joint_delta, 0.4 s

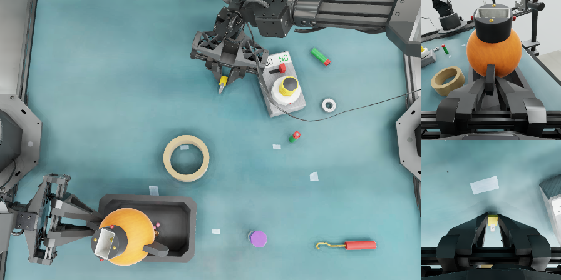R joints -23 35 -5 13 56 75, 152 -11 17, -20 8 -98, -27 -96 -2, 13. L joints -71 8 74 -65 -78 21, -164 224 110, -14 -97 -18, -96 18 -22, 10. Camera -151 35 781, 20 -2 -98, 0 -100 2

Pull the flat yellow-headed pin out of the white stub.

R499508504502500494487 L500500500500500501490
